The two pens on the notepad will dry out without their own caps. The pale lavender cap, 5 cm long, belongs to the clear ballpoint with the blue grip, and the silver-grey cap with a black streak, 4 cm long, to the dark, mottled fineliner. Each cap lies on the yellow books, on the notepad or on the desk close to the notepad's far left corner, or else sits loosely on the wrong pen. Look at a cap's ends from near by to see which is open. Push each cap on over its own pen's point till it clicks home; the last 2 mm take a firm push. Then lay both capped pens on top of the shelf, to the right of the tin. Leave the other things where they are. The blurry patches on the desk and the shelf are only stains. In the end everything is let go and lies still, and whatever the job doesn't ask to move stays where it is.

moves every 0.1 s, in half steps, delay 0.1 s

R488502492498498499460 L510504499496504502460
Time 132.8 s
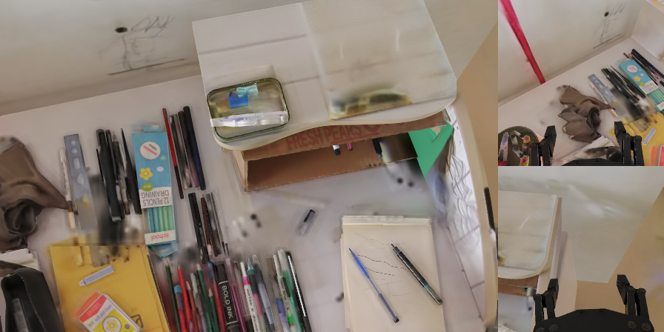C570 R593670340471558576593499536073e602662216 L406673297524558578596500471073e429650177

R478504483497496498460 L517508500494506506460
R451514462492488497461 L538520497487516513461
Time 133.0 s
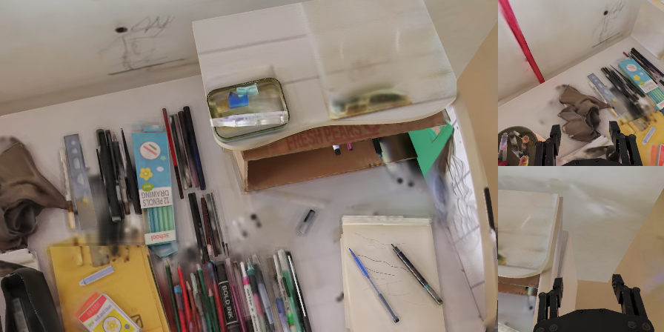C570 R593670340471558576593499536061e602662216 L407673297524559577596500471061e429649177

R430524446489482495479 L555532494479524517480
R410536430486478493491 L572542490470532523491
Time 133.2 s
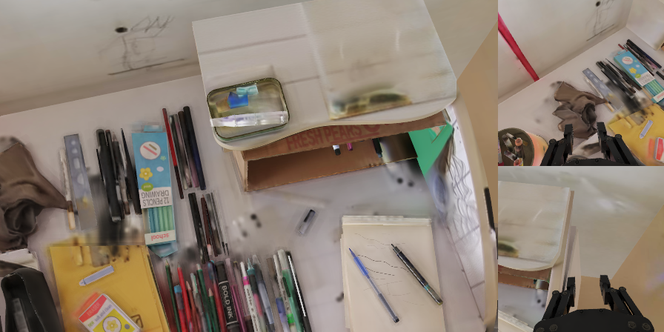C570 R588671337469560574592499539031e603661214 L410675296524563574594502467030e427648177

R401542419483476493500 L583550488467536528500
R401552411483480493500 L587552489465540530500
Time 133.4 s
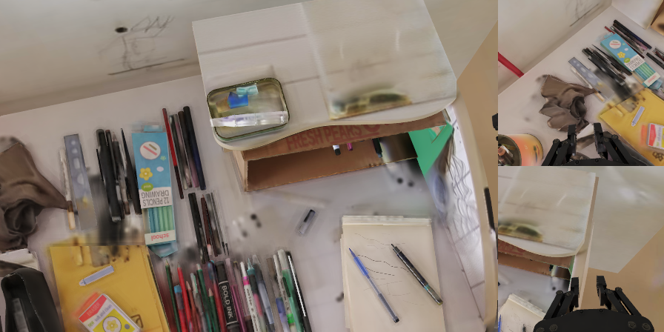C570 R577675328465565567588499548022e604660209 L418681295526575561588507454022e420643179

R410560408484486492500 L587554489465540527500e418436568
R418572404484492494500 L577554489465538530500e421436592
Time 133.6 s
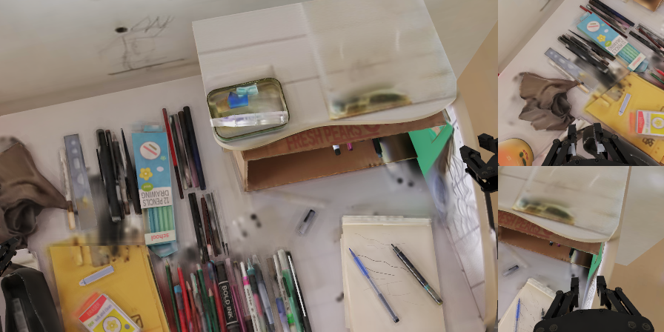C570 R568680319463570561585499553022e603659204 L427686294525584547581508441022e412637184

R426578402484498494500 L571558488464538531500
R433586399484502494500e433484406 L560560490466538533500
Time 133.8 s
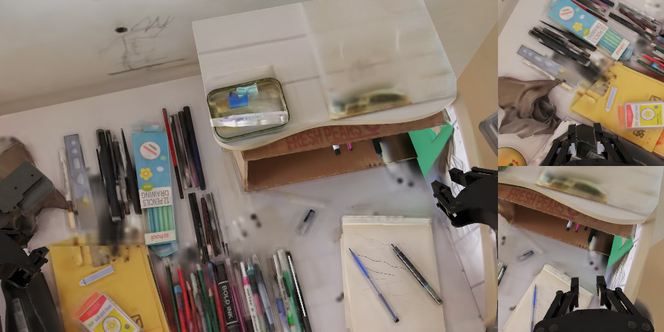C570 R561688310464574557584499554022e600659197 L434692292521592532571508430022e405631194

R434588398486502495500e427474405 L548562489466536533500
R439590408488504497500 L538566490469532528500
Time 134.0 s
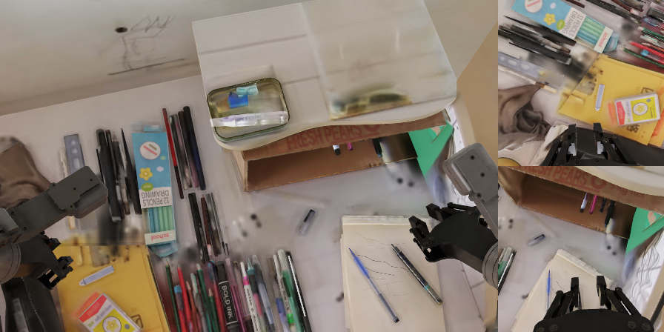C570 R555696301467577554584499554022e594657188 L440699291514597519561506421022e402629206

R449592418488504497500 L532570492474528524500e513508603
R464578439489502498500 L522560496483518515500
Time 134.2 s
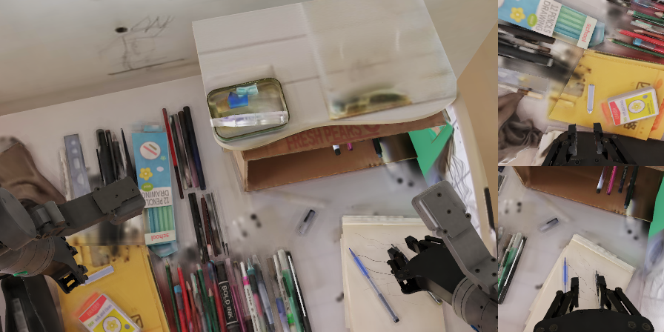C570 R550705293469580552585499552022e587654181 L443706289506600507552503415022e402629216

R477564458493500500500e498488482 L508548498489510509500
R490540483e514496497 L503532499495504504500
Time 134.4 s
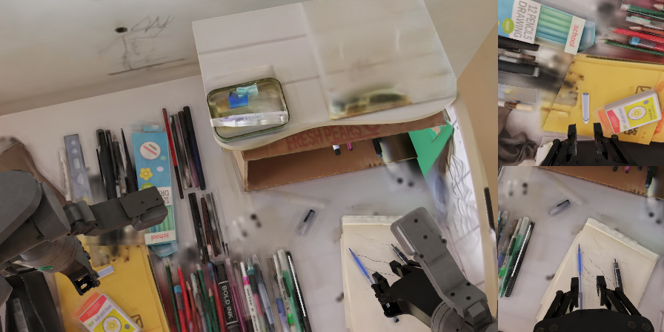C570 R546712287470581550586500552022e585652177 L445712289501600501547501412022e404630222

R498526492 L501520498
R500510500 L499508502e497490508
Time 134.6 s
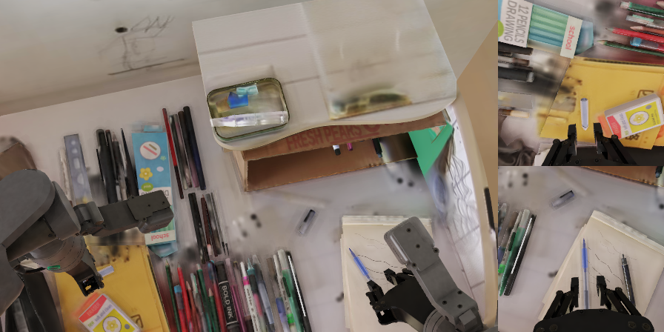C570 R546716286470582549586501552022e586651177 L445715288500600500546500411022e405631224

L500504500e496490509
L495500504
